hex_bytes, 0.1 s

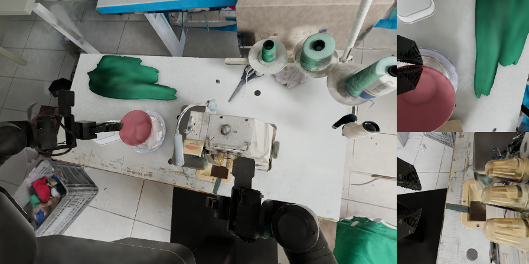R -135 732 -65, -43 90 2, 89 42 -16, 29. L -499 729 206, 35 89 30, 93 -30 -21, 2. Camera 858, -26 94 21, 97 26 0

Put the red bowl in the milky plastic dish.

800800800800800800AF77EC7DE85A800800800FFF
